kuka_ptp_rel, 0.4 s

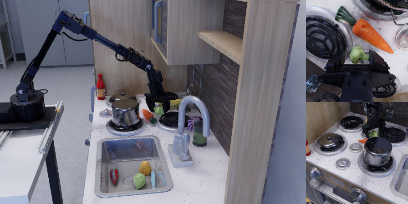R joints 2 35 -2 1 43 -46, 430 18 32, 24 1 -97, -72 67 -17, 53. Camera 291 -917 457, 12 91 -39, 99 -13 0

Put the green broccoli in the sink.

PTP_REL {A1 0.25, A2 0.32, A3 0.38, A4 -0.31, A5 -1.18, A6 0.74}
GRIP(10.4)
